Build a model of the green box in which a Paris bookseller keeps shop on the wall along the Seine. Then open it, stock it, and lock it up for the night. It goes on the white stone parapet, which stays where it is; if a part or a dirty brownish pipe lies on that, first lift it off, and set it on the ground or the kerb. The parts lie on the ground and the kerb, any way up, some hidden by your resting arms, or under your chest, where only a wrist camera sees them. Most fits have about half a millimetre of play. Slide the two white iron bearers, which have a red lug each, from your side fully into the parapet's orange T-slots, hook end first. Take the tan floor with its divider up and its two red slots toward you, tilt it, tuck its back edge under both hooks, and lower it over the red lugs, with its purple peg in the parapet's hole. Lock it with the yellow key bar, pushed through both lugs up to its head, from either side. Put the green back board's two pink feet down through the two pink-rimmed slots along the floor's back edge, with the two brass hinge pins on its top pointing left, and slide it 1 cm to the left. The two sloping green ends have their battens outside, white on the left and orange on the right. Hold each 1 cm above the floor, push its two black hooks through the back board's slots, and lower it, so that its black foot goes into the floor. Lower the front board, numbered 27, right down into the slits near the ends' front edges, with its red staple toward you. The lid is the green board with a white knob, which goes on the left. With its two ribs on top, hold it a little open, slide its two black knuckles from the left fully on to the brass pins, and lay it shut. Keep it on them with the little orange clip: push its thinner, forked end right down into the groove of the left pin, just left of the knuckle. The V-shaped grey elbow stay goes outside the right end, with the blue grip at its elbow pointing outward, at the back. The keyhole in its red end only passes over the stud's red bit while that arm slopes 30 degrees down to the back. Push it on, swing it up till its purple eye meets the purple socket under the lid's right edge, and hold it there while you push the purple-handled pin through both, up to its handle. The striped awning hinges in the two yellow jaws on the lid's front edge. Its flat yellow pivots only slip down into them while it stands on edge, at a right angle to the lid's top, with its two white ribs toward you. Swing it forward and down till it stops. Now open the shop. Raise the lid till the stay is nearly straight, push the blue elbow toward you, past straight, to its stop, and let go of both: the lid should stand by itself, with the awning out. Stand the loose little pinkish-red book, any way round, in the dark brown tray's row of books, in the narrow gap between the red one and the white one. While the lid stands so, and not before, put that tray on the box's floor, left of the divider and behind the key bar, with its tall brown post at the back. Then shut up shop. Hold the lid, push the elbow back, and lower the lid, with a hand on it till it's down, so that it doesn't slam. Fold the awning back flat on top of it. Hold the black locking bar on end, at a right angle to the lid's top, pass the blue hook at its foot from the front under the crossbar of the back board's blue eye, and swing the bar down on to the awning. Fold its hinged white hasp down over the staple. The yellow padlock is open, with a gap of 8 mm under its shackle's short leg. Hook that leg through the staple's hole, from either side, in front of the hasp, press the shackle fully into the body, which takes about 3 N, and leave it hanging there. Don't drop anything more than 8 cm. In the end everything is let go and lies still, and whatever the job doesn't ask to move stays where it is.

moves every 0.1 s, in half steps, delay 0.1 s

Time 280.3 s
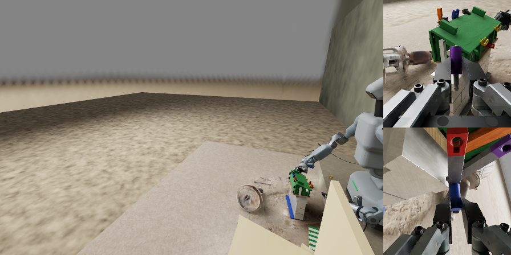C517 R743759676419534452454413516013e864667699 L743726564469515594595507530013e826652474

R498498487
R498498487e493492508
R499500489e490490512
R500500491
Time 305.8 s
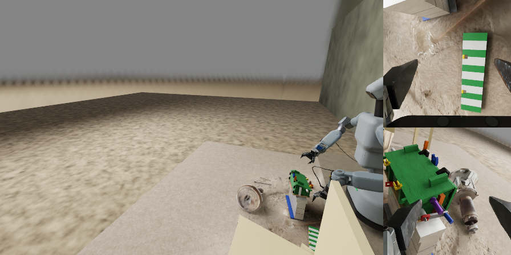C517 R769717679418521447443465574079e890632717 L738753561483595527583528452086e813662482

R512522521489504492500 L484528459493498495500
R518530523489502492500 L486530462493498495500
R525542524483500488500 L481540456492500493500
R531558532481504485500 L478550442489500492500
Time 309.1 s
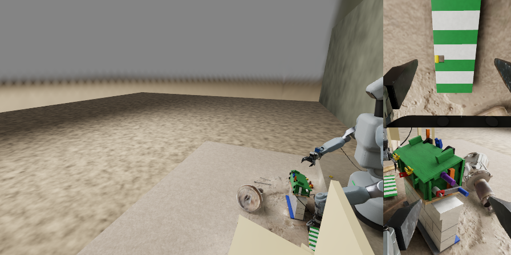C517 R777730685420522444441487579079e899653701 L721794531499600502587502450086e790672499

L509556500
L505544496
L502522495
L502518495
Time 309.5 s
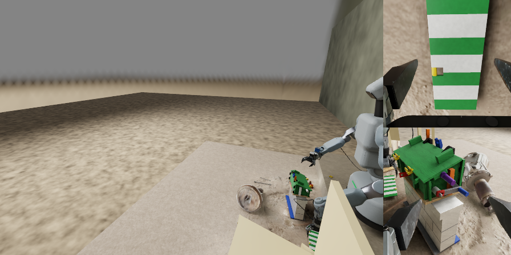C517 R777730685420522444441487579079e899653701 L722803531500600502587501450086e789675505

L499522498
L503522501500502500500
L502518499
L501516497
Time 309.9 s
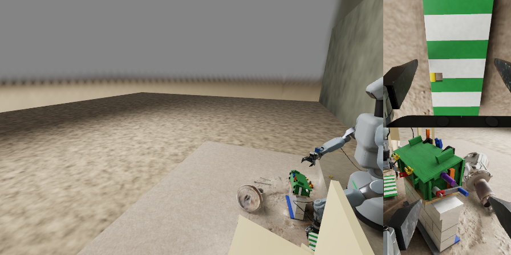C517 R777730685420522444441487579079e899653701 L722807531499600502586502449086e788676507

L502516499
L502514499
L502514499
L501510497
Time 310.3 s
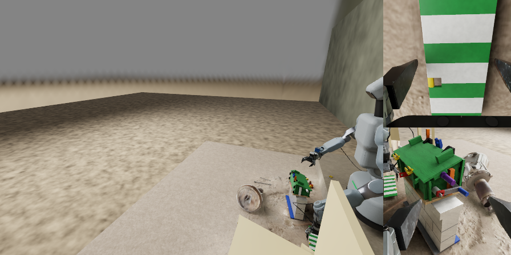C517 R777730685420522444441487579079e899653701 L722810531499600502586502449086e787677509

L502504499
hold
hold
L500500500500500500460
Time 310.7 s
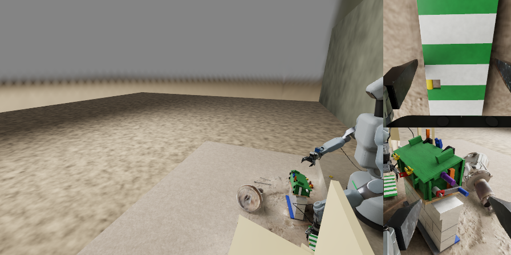C517 R777730685420522444441487579079e899653701 L722810531499600502586502449086e786677509

L500500500500500500460
L500500500500500500460
L500500500500500500460
L500500500500500500460
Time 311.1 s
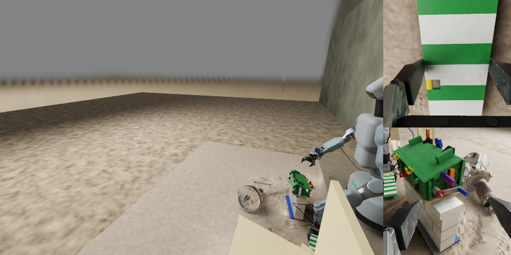C517 R777730685420522444441487579079e899653701 L722810531499600502586502449067e786677509

L500500500500500500460
hold
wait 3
R500500500500500500460 L500470500
R500500500500500500460 L500440500
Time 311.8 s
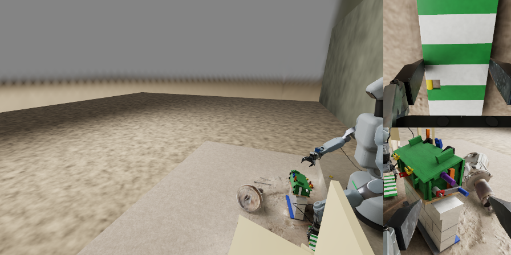C517 R777730685420522444441487579074e899653701 L723810531500600501586501449067e787676508

R500500500500500500471 L503428512507496501490
R500500500500500500490e507514483 L514432529513492498490
Re510518480 L524438531513490498490
R527492491506494499500 L525444537513492498490
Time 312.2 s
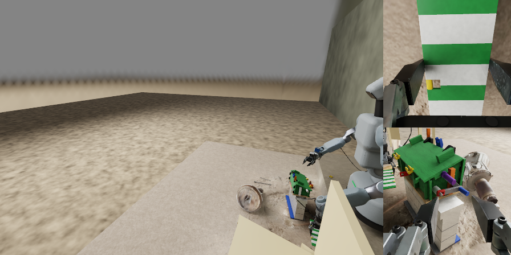C517 R777730685420522444441488579040e901653701 L726795535501600507589502454067e793673499

R554490483514488497500 L533450544512494497490
R565486473517484498500 L535452550510492497490
R543488474511488499500e534480492 L523468533506494499490
R540490476511490499500e535486485 L522470536507496496490e508490485
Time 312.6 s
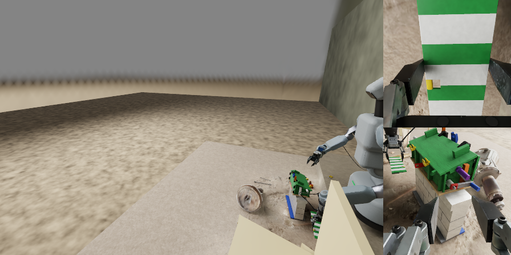C517 R787729682425529440434481573040e906647701 L732788542503599513591503458067e798672494

R546486475514488502500 L530466543509494496490e510490484
R556486473518486500500 L536462551509496496490
R536488478512490501500 L528474535505498497490
R534490474510488502500e524482490 L526474539505496497490
